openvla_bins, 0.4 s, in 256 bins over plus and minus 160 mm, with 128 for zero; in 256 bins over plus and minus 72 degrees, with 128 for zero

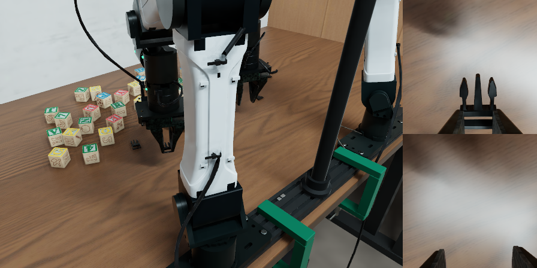R 111 -88 829, 5 84 55, 95 -20 23, 38. L -68 24 653, 1 86 52, 97 -14 22, 18. Camera 456, 0 -83 -56

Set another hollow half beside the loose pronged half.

147 104 164 128 113 118 100 170 124 135 128 143 139 0
